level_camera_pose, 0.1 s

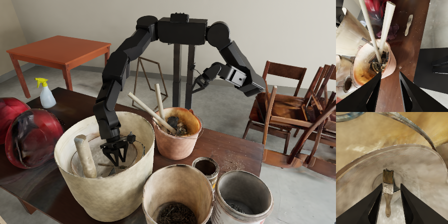R -197 654 597, 25 85 -47, -44 -33 -84, 40. L 128 538 980, -70 68 -21, 12 40 91, 40. Camera 798, 0 56 83, 100 0 0
R451664399525585453456467416040 L532634495430568479512540591040

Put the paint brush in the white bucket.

R450664400525585454456468416043
